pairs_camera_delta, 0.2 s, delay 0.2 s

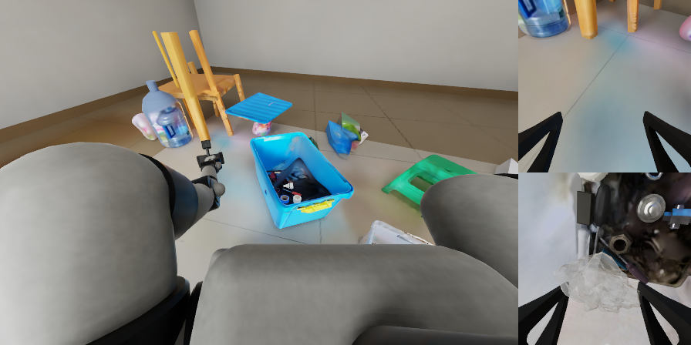R 613 431 476, -4 82 57, 50 -48 72, 74. L -279 -86 851, -23 -28 93, 96 -20 18, 89. Base. Camera 751, -1 -70 -71

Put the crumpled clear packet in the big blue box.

R: position x=+14 y=-62 z=-37 rotation rx=+0.9 ry=+1.1 rz=-1.1 grip=-41 | base forward=+0 left=+0 turn_left=+0.0
